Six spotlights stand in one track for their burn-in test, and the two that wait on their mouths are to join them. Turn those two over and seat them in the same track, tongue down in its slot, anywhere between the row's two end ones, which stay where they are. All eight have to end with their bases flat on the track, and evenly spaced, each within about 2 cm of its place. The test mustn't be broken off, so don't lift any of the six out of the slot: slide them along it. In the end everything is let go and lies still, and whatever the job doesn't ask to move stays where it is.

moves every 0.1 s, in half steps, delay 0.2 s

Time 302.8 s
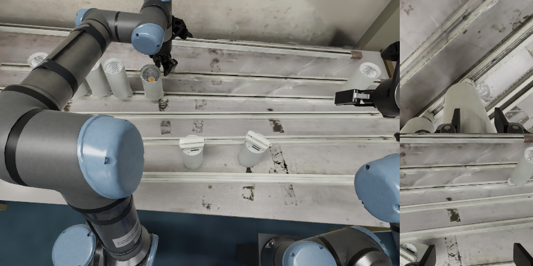C565 R597620331506588547599498490088 L468677402491600500572507431028

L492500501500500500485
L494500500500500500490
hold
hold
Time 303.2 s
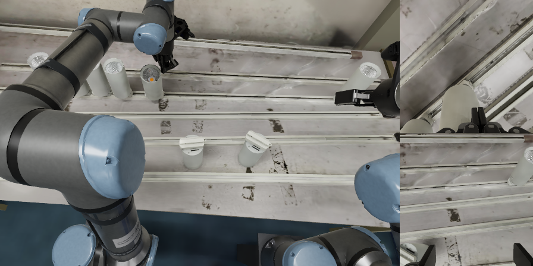C565 R597620331506588547599498490088 L469677402491600500572507431002

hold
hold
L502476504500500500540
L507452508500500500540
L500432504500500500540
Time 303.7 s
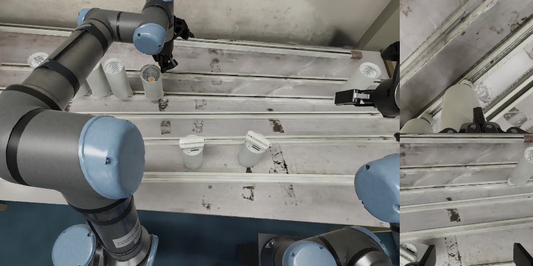C565 R597620331506588547599498490088 L468677402491600500572507431000

L494420500500500500540
L486432495500500500540
L479448491500500500540
L477466491500500500540
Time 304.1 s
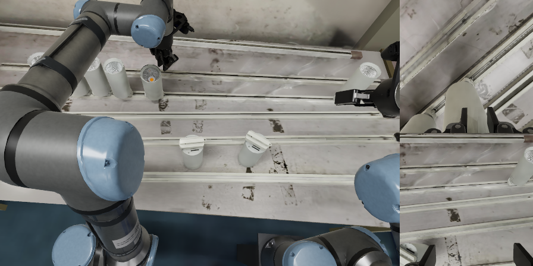C565 R597620331506588547599498490088 L468671402491600500572506431033

L477478491500500500540
L479484491500500500539
L479490491500500500526
L481492491500500500512
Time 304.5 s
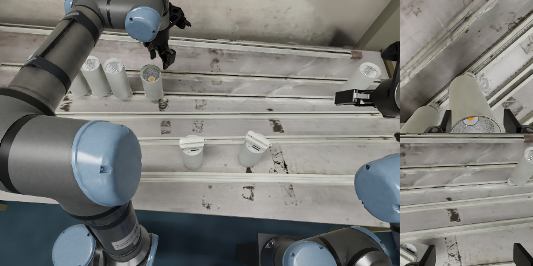C565 R597620331506588547599498490088 L465665401491600500572507431075

L483494491500500500508
L484494493
L486494493
L488496495
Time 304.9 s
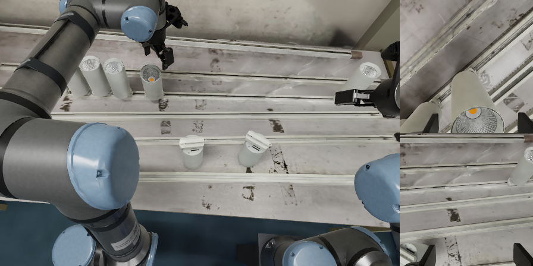C565 R597620331506588547599498490088 L463664400491600500572507431087

L490496495
L490496495
L492496497
L492496497
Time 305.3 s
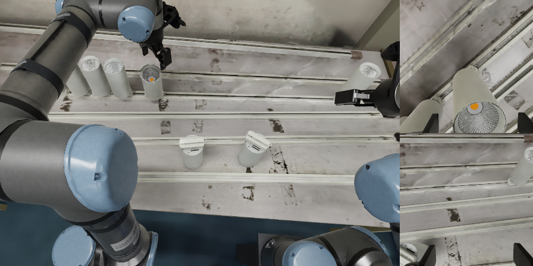C565 R597620331506588547599498490088 L462664400491600500572507431087

L492498497
L492498497
L494498496
L494498496
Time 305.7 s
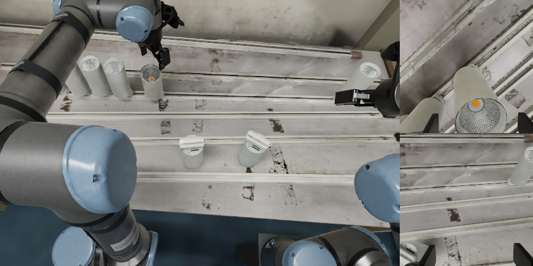C565 R597620331506588547599498490088 L461663399491600500572507431087

L494498496
L494498496
L492498497
L492498497
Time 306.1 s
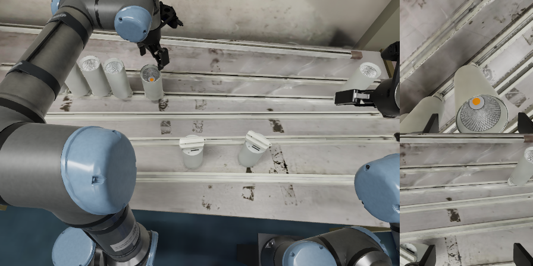C565 R597620331506588547599498490088 L460663399491600500572507431087

L492496497
L494498496
L496498498
hold
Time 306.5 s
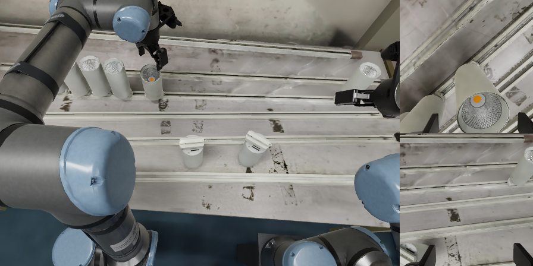C565 R597620331506588547599498490088 L459663399491600500572507431087

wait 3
L500510494508500499500
L499518486516500499500
L499524484518502499500
L499528480524502498500
L499530478524502498500
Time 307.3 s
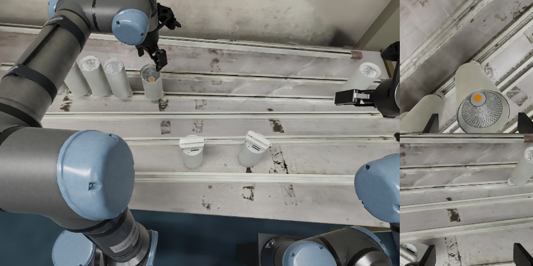C565 R597620331506588547599498490088 L459664397491600504572509431087

L499530478526502498500
L499532484520500499500
L499532492514500499500
L498532498508500499500
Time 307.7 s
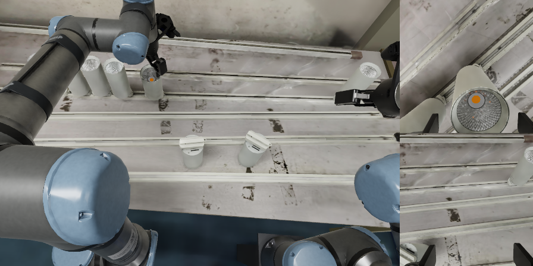C565 R597620331506588547599498490088 L458667395492599514572515432087

L498530502
L498526504
L498526504
L498526504
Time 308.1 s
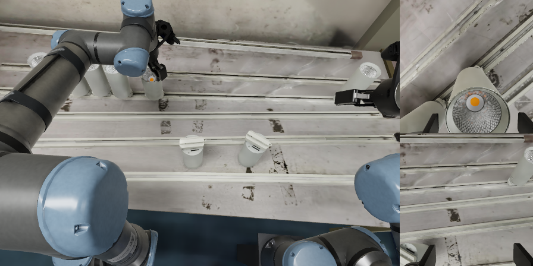C565 R597620331506588547599498490088 L458670394492598517572517433087

L498524504
L498522504
L498520504
L500518504
